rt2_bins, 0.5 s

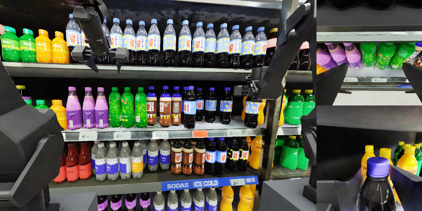R 443 -516 214, 75 -66 5, -66 -75 0, 41. L 352 250 287, 77 1 -64, 1 -100 0, 86. Camera -134 77 194, 99 -8 -11, -8 -100 1

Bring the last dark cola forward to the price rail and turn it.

0 128 128 129 131 127 150 203 128 128 128 128 128 128 0
